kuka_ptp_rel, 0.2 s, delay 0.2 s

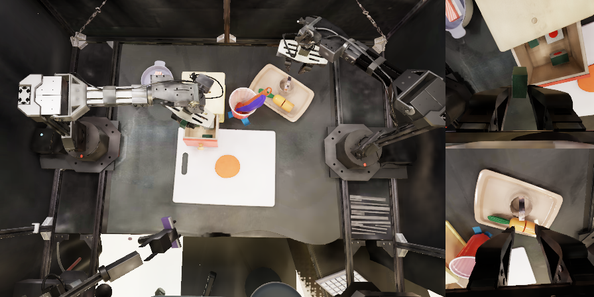R joints -49 -1 17 1 73 56, 248 -237 146, -1 1 -100, -24 -97 -1, 29. L joints 7 11 0 2 92 -60, 49 117 165, -1 21 -98, -39 -90 -19, 20. Camera -201 -18 1019, 20 1 -98, 3 -100 -1

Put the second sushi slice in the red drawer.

R: GRIP(29.2)
L: PTP_REL {A1 0.87, A2 3.41, A3 -1.10, A4 -1.51, A5 -1.50, A6 -5.80}
L: GRIP(0.0)
